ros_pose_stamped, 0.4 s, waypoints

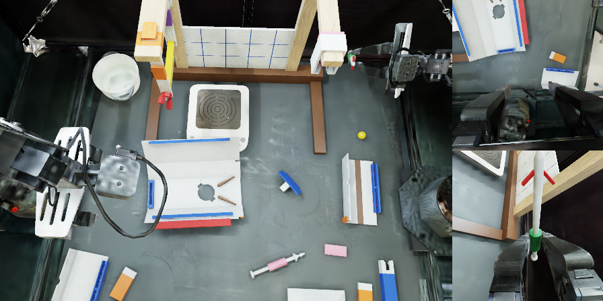R 315 -245 160, 34 85 -41, 72 5 69, 15. L -60 240 279, -1 -15 -99, -100 0 1, 57. Camera -183 23 836, 36 2 -93, 5 -100 0
right_pose: {position: {x: 0.3155, y: -0.2451, z: 0.1600}, orientation: {x: -0.433, y: -0.719, z: -0.536, w: 0.089}}
right_gripper: {position: 0.0154}
left_pose: {position: {x: -0.0597, y: 0.2397, z: 0.2791}, orientation: {x: 0.705, y: -0.705, z: 0.049, w: 0.058}}
left_gripper: {position: 0.0573}

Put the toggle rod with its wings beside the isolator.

right_pose: {position: {x: 0.3065, y: -0.1934, z: 0.1984}, orientation: {x: -0.506, y: -0.639, z: -0.497, w: 0.297}}
right_gripper: {position: 0.0000}
left_pose: {position: {x: -0.0598, y: 0.2397, z: 0.2790}, orientation: {x: 0.705, y: -0.705, z: 0.049, w: 0.058}}
left_gripper: {position: 0.0583}
